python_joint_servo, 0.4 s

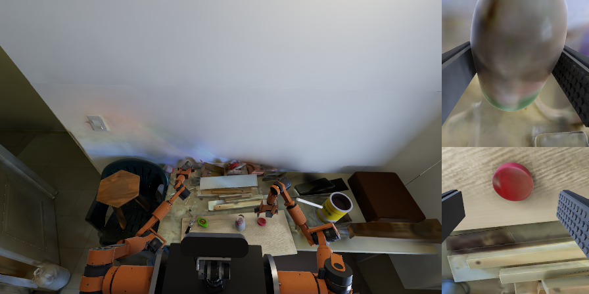R joints 143 -68 -124 -91 49 122 -141, 409 -281 123, 0 -1 -100, 1 100 -1, 71. L joints -112 -94 123 -69 27 46 -45, 771 245 110, 82 -2 -57, -3 -100 -1, 55. Camera -80 -14 1319, 66 1 -75, 3 -100 1
right.servo_j([2.494, -1.181, -2.172, -1.583, 0.848, 2.137, -2.460])
right.gripper.move(0.071)
left.servo_j([-1.961, -1.645, 2.155, -1.213, 0.480, 0.800, -0.791])
left.gripper.move(0.055)

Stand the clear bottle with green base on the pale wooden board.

right.gripper.move(0.073)
left.servo_j([-1.876, -1.527, 2.356, -1.510, 0.323, 0.849, -0.631])
left.gripper.move(0.014)
